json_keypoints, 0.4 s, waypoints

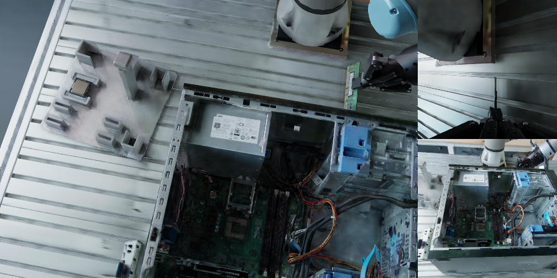R 155 111 36, 0 -61 -79, 0 79 -61, 1. Camera 667 -99 896, -37 -7 -93, -19 98 0
{"arm": {"points": [155.0, 185.2, 130.7, 154.8, 103.0, 42.6, 154.9, 119.8, 29.5]}}

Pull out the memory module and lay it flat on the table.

{"arm": {"points": [155.2, 185.3, 127.1, 154.9, 103.4, 38.8, 155.0, 119.5, 26.2]}}
